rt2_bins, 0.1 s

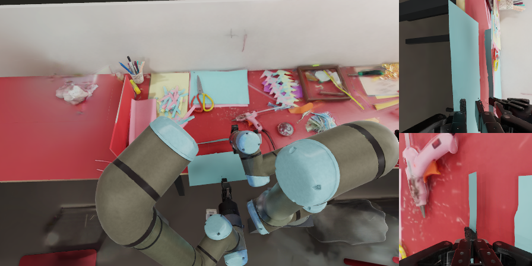R 303 -110 30, 47 3 -88, -88 -6 -47, 2. L 99 -56 33, 92 2 -40, 40 -1 92, 15. Camera -172 45 1017, 46 0 -89, -3 -100 -1

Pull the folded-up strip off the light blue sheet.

0 128 128 129 128 128 128 211 126 128 125 127 125 130 190
